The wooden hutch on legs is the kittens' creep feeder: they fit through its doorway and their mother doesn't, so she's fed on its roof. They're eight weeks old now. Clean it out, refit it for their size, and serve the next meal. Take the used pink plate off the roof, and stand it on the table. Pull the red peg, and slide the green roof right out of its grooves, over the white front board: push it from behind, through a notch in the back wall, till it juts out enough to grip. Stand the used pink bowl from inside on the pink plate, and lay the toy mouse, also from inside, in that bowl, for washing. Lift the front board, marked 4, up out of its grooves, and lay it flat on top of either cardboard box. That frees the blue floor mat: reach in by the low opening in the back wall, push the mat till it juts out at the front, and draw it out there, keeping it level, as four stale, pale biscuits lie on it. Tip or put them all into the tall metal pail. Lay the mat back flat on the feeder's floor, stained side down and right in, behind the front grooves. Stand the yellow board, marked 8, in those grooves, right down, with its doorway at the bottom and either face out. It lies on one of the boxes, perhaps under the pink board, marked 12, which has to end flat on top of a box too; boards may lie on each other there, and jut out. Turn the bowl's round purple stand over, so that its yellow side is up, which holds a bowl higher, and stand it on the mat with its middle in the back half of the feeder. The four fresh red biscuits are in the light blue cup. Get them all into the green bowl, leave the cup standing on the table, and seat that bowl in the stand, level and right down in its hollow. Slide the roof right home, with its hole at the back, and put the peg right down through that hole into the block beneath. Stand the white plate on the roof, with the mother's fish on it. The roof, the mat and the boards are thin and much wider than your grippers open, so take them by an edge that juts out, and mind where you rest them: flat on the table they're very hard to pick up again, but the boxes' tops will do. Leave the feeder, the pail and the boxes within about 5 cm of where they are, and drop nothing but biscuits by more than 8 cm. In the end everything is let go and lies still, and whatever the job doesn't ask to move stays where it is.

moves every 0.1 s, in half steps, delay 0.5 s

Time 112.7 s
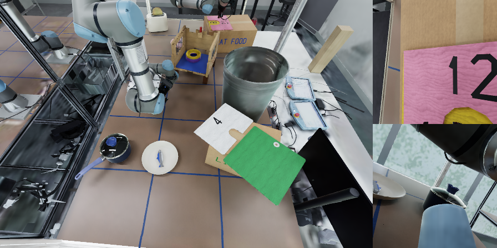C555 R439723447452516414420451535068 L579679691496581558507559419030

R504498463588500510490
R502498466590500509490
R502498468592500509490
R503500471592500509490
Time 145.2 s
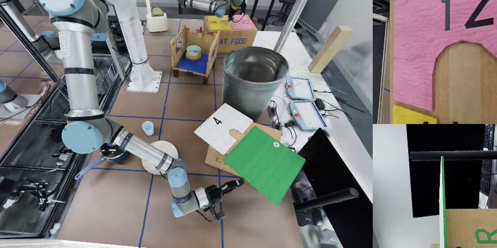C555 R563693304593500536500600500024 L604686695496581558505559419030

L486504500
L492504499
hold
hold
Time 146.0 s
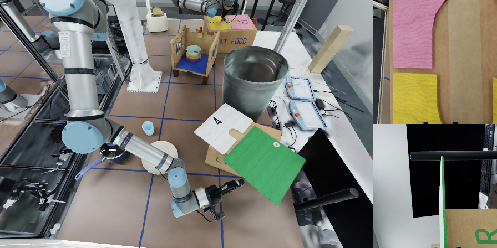C555 R563693304593500536500600500024 L590686694497581559504559419030

L504500498
L504498498
L504498498
hold
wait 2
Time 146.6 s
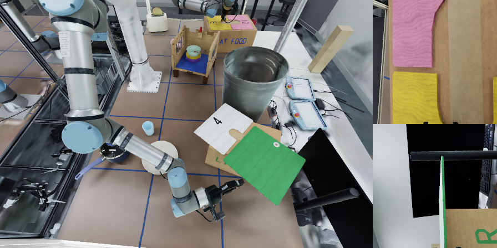C555 R563693304593500536500600500024 L589687694496581559504559419030

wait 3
L498508502
L497516504
L490520503
L484522504
L472518501
L464512498
L457506497
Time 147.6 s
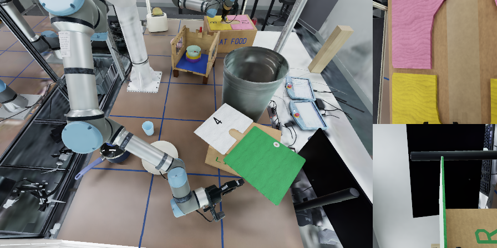C555 R563693304593500536500600500024 L590686694497581559504559419030

L451504498
L449504498
L447504498
L447504498
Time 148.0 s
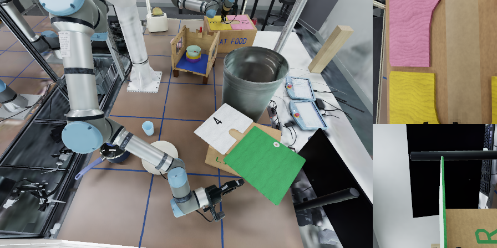C555 R563693304593500536500600500024 L589688694497581559504559419030

L447504498
L447504498
L447504496
L447504496
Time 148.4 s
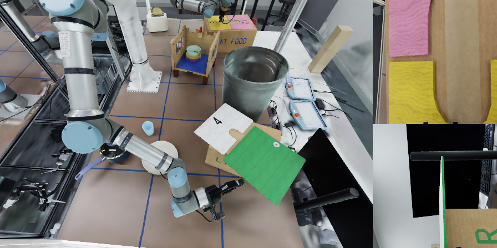C555 R563693304593500536500600500024 L584689694497581559504559419030

L449504496
L462504499
L472504499
L484488500
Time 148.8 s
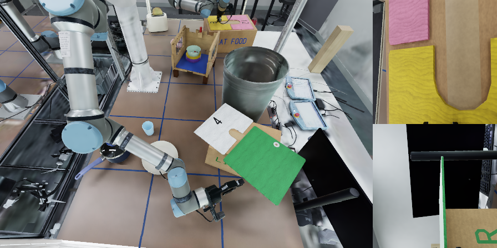C555 R563693304593500536500600500024 L578689694497581559504559419030

L492472501
L496446500502502498500
L500422500504504498500
L488418497513522488500
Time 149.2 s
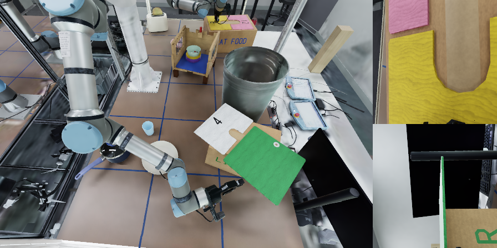C555 R563693304593500536500600500024 L573689693497581559504559419030

L471422497522538479500
L437440493531556472500
L406458487538570465500
L385474482542574465500
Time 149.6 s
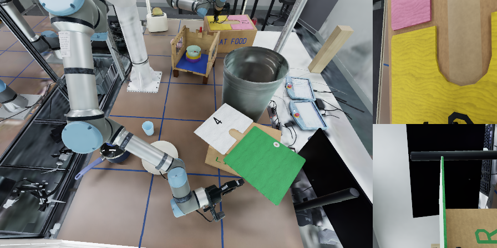C555 R563693304593500536500600500024 L571686693497581559504559419030

L374486477542574465500
L374496475540570467500
L378504474539564469500
L386512471539560473500
